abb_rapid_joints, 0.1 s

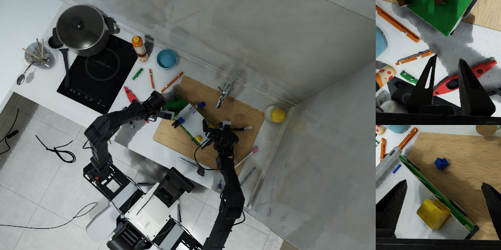R joints 40 118 -103 -6 5 2, 493 54 137, 51 70 -50, 59 -71 -39, 92. L joints -10 81 -67 24 12 63, 372 310 124, 37 7 -93, -86 -36 -37, 25. Camera 237 8 1458, 12 10 -99, 65 -76 1
T_ROB_R: MoveAbsJ [40.3,118.3,-103.2,-6.1,4.7,1.9], vmax, fine, tool0;
T_ROB_R: g_MoveTo 92.4;
T_ROB_L: MoveAbsJ [-10.0,80.9,-66.6,24.2,12.3,62.9], vmax, fine, tool0;
T_ROB_L: g_MoveTo 25.2;

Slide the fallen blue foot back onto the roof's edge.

T_ROB_R: g_MoveTo 92.7;
T_ROB_L: MoveAbsJ [-7.2,84.3,-68.5,24.7,13.2,72.6], vmax, fine, tool0;
T_ROB_L: g_MoveTo 24.5;
